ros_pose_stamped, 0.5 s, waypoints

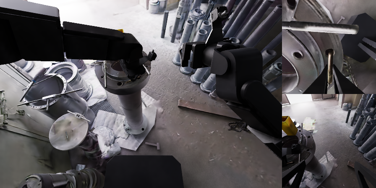R 553 -148 503, 85 17 -50, 20 -98 0, 89. L 554 59 340, -1 0 -100, -87 -50 0, 9. Base. Camera 217 23 784, 50 0 -86, 1 -100 0
right_pose: {position: {x: 0.5534, y: -0.1483, z: 0.5027}, orientation: {x: -0.862, y: -0.084, z: -0.498, w: 0.051}}
right_gripper: {position: 0.0894}
left_pose: {position: {x: 0.5541, y: 0.0595, z: 0.3398}, orientation: {x: 0.866, y: -0.500, z: -0.004, w: 0.000}}
left_gripper: {position: 0.0091}
base: {forward: 0.0000, left: 0.0000, turn_left: 0.000}

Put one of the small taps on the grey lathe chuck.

right_pose: {position: {x: 0.5533, y: -0.1482, z: 0.5026}, orientation: {x: -0.862, y: -0.084, z: -0.497, w: 0.051}}
right_gripper: {position: 0.0896}
left_pose: {position: {x: 0.5555, y: 0.0597, z: 0.3414}, orientation: {x: 0.866, y: -0.500, z: -0.002, w: -0.001}}
left_gripper: {position: 0.0198}
